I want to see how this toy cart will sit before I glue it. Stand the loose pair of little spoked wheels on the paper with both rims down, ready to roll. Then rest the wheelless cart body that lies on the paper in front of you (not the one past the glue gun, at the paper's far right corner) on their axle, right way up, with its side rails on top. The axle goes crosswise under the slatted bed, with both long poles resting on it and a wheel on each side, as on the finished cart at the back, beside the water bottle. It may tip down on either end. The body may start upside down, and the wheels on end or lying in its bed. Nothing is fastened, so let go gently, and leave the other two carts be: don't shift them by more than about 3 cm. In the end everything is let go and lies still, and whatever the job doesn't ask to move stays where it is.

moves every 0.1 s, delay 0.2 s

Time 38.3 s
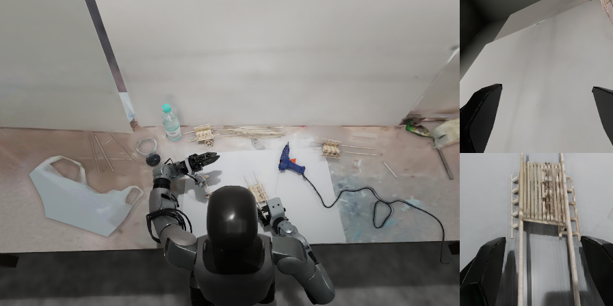C563 R537764329464557574592508539058e569725255 L494727366593475527513592538074e448719313

R500502499500500499486
R500502499500500499486
R501501500500500500486
R501501500499500500493
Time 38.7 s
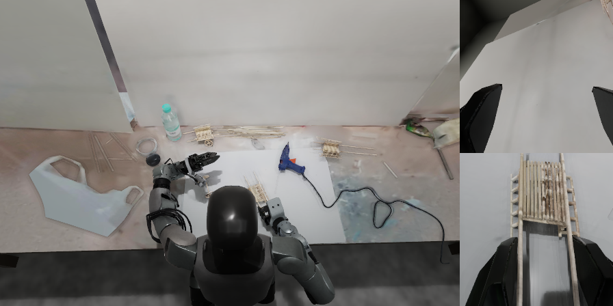C563 R537764329464557574592508539041e569725255 L494727366593475527513592538074e448719313

R501501500499501500493
R501501500499501500493
hold
hold
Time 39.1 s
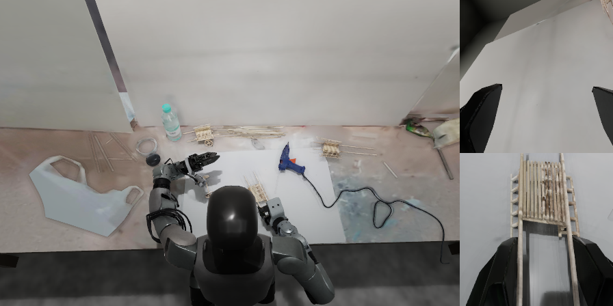C563 R537764329464557574592507539040e569725255 L494727366593475527513592538075e448719313

hold
R498487501497497506490
R495474504494495511490
R491467507492492517490
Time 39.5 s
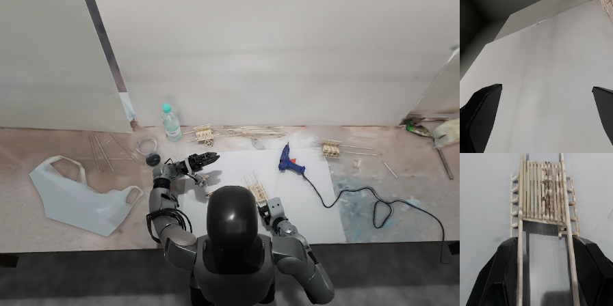C563 R537764329464558573592508539040e570725256 L494727366593475527513592538075e448719313

R486466510492491520490
R487473510491491520490
R488477510491491521490
R490480510490492521490
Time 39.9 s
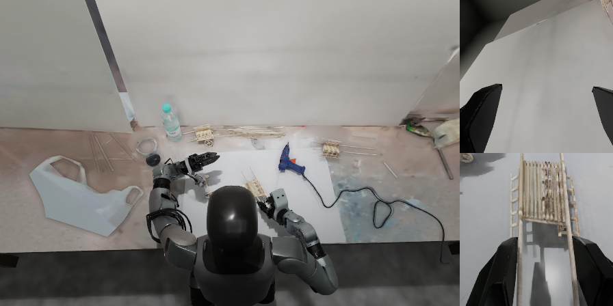C563 R534754332448556564585528544040e573725262 L494727366593475527513592538075e448719313

R490480511490492521490
R490479512490492521490
R490478512490492521490
R491477512490492521490
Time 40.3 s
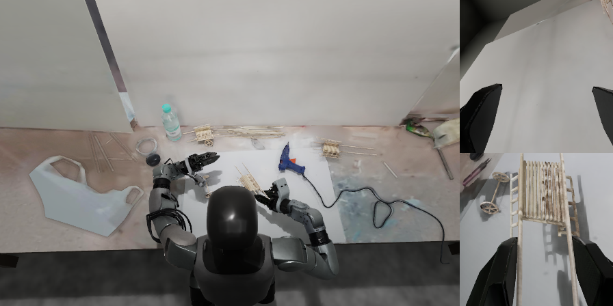C563 R530748335429549551571552548040e576725272 L494727366593475527513592538075e448719313

R490478512490492521490
R490478512490492521490
R491478513490492521490
R491477513490492521490
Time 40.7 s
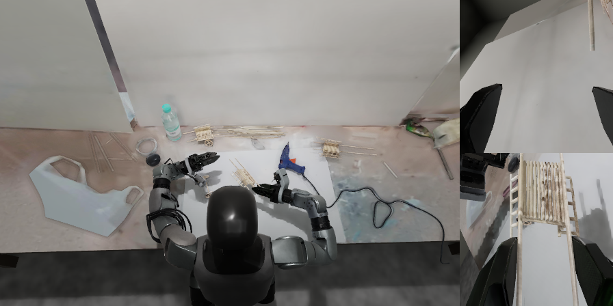C563 R526741339415536538551572547040e576723283 L494727366593475527513592538075e448719313

R492477513490492521490
R492476513490492521490
R491477514491492521490
R495485511494496513490
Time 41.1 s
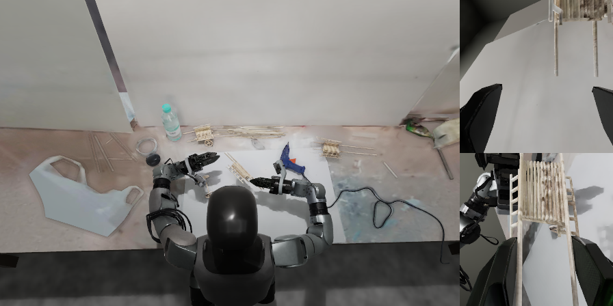C563 R523734343405518524527587541040e574722293 L494727366593475527513592538075e448719313

R499491507498499507490
R501494504
R500492504503501502490
R500493505503501502490
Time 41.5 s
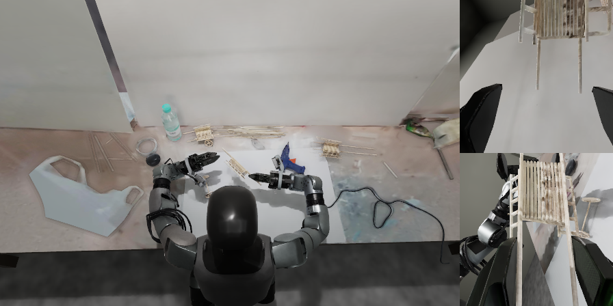C563 R521731345402507518513593533040e572720299 L494727366593475527513592538075e448719313

R500492505503501502490
R500492504503501502490
R500495503
R500496502
